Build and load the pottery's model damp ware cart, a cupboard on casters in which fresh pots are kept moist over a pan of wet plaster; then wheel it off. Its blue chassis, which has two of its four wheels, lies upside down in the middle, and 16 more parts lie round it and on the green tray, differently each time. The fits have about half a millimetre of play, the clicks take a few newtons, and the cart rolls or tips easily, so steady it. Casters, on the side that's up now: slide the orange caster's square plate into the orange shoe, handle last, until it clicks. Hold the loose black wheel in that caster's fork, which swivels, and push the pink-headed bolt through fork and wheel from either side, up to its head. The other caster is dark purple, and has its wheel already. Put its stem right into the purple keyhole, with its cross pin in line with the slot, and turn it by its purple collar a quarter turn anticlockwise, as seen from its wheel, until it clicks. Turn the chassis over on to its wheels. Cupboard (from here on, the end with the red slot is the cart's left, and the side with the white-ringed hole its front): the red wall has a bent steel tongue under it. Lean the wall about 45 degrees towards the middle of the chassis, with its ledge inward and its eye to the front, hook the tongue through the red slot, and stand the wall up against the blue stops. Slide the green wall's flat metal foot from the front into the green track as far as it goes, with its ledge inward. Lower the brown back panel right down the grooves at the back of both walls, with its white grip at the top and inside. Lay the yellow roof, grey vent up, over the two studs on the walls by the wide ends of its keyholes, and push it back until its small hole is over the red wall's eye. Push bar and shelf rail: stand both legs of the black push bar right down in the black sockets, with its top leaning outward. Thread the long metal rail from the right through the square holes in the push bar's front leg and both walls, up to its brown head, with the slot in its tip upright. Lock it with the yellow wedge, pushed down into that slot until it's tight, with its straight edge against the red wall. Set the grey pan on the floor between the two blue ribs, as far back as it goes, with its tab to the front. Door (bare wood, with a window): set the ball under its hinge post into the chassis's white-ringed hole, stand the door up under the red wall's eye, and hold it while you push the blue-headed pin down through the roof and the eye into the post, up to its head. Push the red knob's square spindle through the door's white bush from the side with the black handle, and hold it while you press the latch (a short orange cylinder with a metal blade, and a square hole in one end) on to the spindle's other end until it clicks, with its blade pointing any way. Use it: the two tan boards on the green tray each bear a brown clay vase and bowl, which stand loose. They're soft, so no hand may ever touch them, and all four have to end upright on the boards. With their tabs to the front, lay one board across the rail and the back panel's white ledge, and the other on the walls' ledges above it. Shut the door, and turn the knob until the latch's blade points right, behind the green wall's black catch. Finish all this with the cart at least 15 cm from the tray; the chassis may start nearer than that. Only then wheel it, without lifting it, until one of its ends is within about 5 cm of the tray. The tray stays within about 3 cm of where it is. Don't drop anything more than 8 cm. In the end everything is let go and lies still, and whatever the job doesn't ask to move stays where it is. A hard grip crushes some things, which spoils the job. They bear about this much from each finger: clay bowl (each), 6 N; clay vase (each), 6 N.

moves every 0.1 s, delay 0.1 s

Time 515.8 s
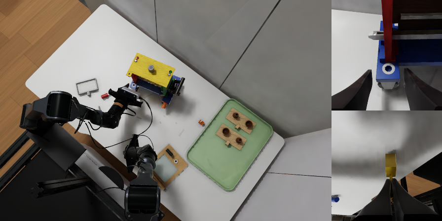C578 R453788263450586508487501401003 L460784340534549580592501461045

R500501497
R500501497
R500500498
hold
R500492499 L497496493
R500484499 L495492487
R501480502503496500497 L490486477
R501477505506492501497 L487481469
R501478509510488501497 L484475467500501500500
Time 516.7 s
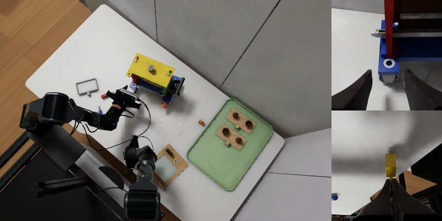C578 R453786261450587507488501401003 L458781335534550580592500461045

R502479511513486501497 L482472469499502500500
R503483511512489501497 L485477478
R504483512513487500497 L499482485495507500500
R504481512515485500497 L512485489491513500500
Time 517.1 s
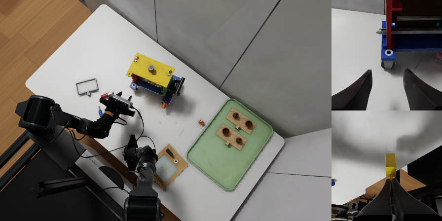C578 R453782262449586509501511401003 L453773326536552578591499459045

R505479513518482500497 L522484489488518499500
R505479513519481499497 L527483489488521499500
R505479513519481499497 L527479487490524498486
R505478514519482499497 L526477486491525498486
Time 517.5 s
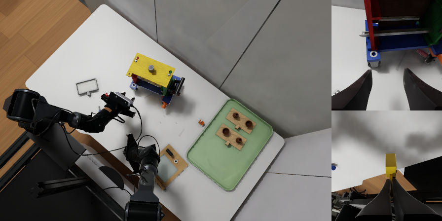C578 R455778264448584513520526406003 L459768323549561563583491445042

R505478514519482499497 L524473486493526497492
R504478515519482498497 L521471485495526497500
R503478516519482498497 L517468485498527496500
R502478516519482498497 L514466484499527495500
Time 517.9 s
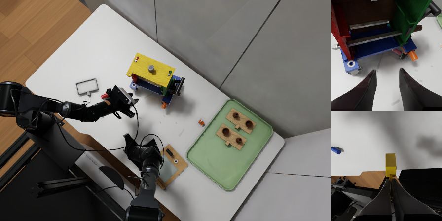C578 R456773266446583517539542418003 L466759319565564542565482427032

R501477516520482498497 L509464484501527495500
R500477517520482498497 L505465484502527496500
R500476518520482497497 L500466484504527497500
R500476518520483497497 L496466484506526496500
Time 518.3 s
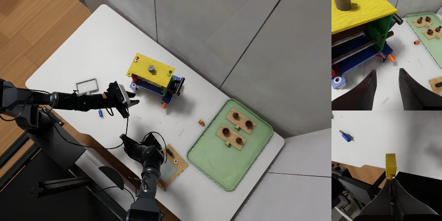C578 R456769269445581520555554436003 L468748315577560521541477412032

R499476518520483497497 L493465484507526496500
R499476517520483497497 L490464484508526495500
R498475518521483497497 L487465484509525495500
R498475517521483496497 L484467483509524495500
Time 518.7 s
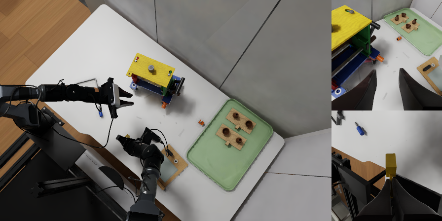C578 R455765272444579524568561459003 L464738311582557503514484402032

R498475517521483496497 L479470483510524496500
R498475517521483496497 L475473483512525497500
R497474518521483496497 L472477482513525498500
R497474517521484495497 L469480482513524499500
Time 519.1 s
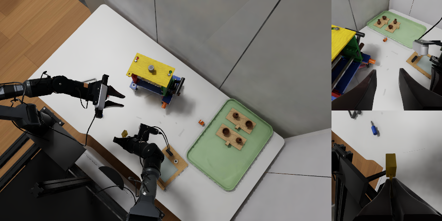C578 R455761275443577528575563481003 L458730307584554489492491401032

R497473517521484495497 L467483483514523500500
R497473517521484495497 L465485483514523501500
R496473517521483495497 L466489485513521501500
R495473516521483494497 L468493486512519502500
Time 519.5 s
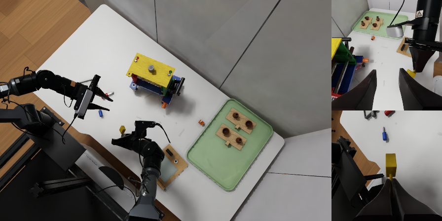C578 R454756279442574533580559510003 L445724302578557474465506407032

R495473515521484494497 L476497487510515501500
R495473514522484494497 L482501488508513501500
R495472514522484494497 L494503491505508501500
R496472514522484494497 L502507492502504501500
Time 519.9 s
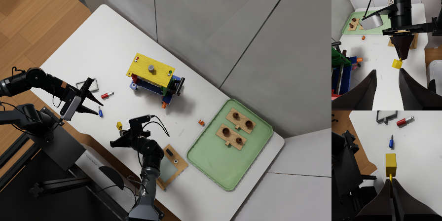C578 R453752282441572536581550532003 L438723299573560468451515414032

R496471514522484493497 L504506495
R496471513522484493497 L503505497
R496471512522485493497 L503503500
R496471512522485493497 L503502500
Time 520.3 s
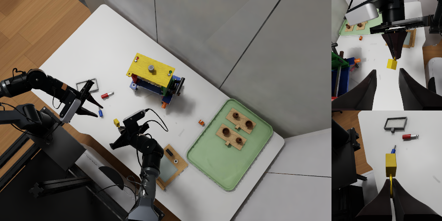C578 R452747285440569541576532557003 L437724297572561467448516416032

R497471511522485493497 L503502500
R497470511521485493497 L503502500
R498475508516490495497 L503502500
R499476507515491496497 L503502500
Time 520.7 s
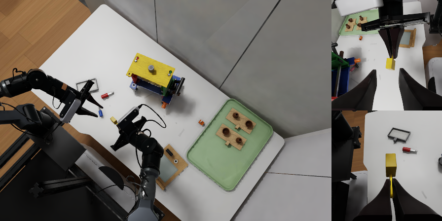C578 R451743287439566544567514573003 L437724297572561467448516416032

R499477507514492496497 L503502500
R499477507513492496497 L503502500
R500477507513493497497 L502501500
R500477506513493497497
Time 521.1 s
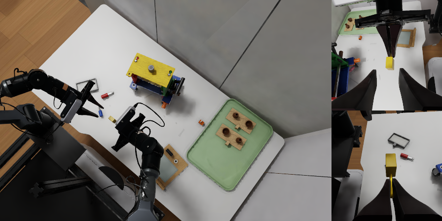C578 R451740288438564546561502579003 L438725297572561467447516416032

R500478506513493496497
R499477506513493496497
R500480506510495498497
R500482505507497500497
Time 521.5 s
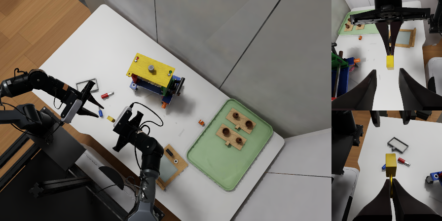C578 R451738289438563547554491583003 L438725297572561466447516417032

R500484504505499501497
R500485504504499501497
R500485504504500501497
R500485504504500501497
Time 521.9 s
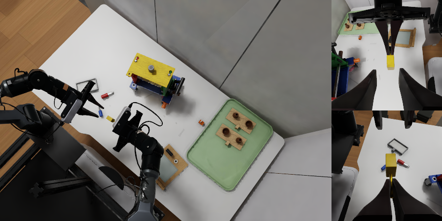C578 R451737289438562547553489584003 L438725296572561466447516416032

R500485504504500501497
R501486504504500501497
R501486504504500501497
R500488503503500501497
R500490503
R500490503
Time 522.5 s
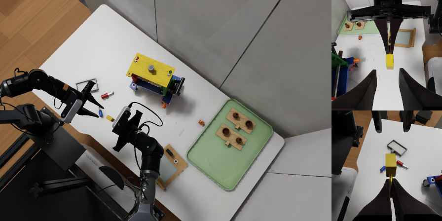C578 R451736289438561548553488584003 L438725297572561466447516416032

R500490503
R500490503
R500491502
R500491502
R500491502
R500491502
R500491502
R500491502
R500493502
R501495501
R501498501
